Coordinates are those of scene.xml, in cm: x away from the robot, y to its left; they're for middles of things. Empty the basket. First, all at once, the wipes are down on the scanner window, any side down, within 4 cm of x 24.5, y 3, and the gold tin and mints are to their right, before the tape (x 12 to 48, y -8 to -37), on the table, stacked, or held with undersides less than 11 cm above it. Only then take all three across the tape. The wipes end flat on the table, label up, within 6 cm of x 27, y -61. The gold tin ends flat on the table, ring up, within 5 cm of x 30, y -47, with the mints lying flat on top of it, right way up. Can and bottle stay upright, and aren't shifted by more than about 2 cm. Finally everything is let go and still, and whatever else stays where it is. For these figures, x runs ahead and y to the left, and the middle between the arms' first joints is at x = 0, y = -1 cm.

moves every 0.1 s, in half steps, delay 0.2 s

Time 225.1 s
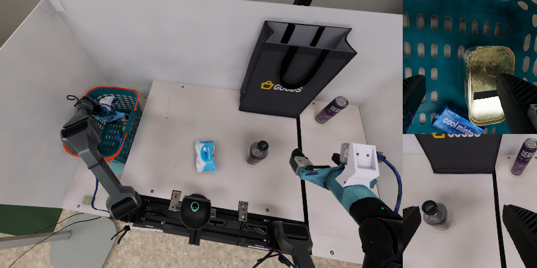C565 R582626295507565576599502489094 L392728371521596518598479494079

L485502490492504503500
L502486486492504501500
L520470485495502497500
L535456479499502490500
L545446476502500486500
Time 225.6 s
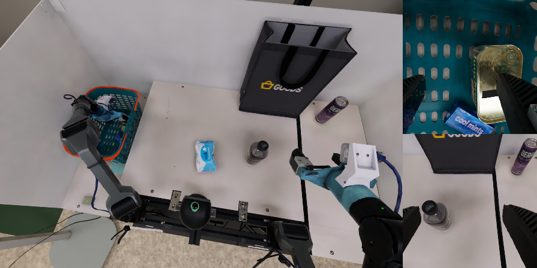C565 R582626295507565576599502489094 L388728371520596517598481493079

L536458485500500488500
L523476491501502494500
L511488494
L507492493
L504492497
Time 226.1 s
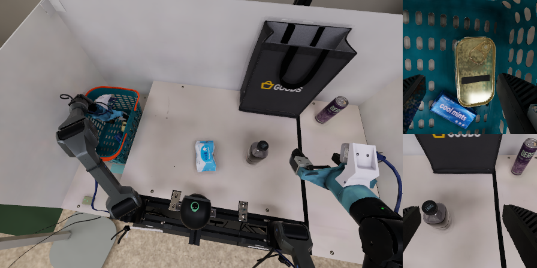C565 R582626295507565576599502489094 L393721368525595518597476494079

L504490499
L504492499
L504494497
L504498497
L504500497
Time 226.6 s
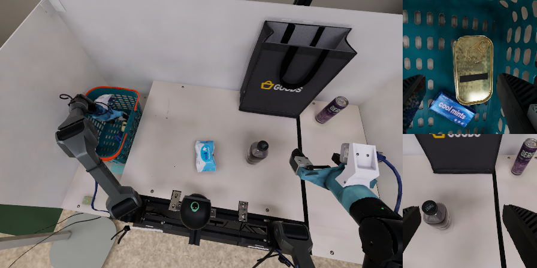C565 R582626295507565576599502489094 L393720368525595518597476493079

hold
hold
hold
L513520504497496490500
L521538507496494484500
L519538507496494484500
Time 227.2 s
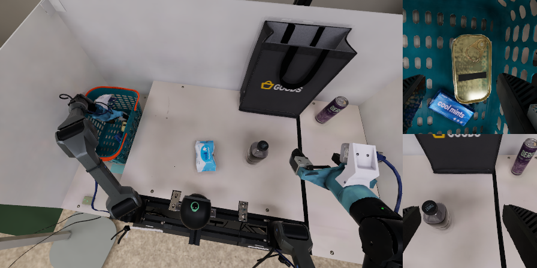C565 R582626295507565576599502489094 L394720368526595518597475493079

L515540506499496490500
L511536507
L507536507
L503532506
L505530505
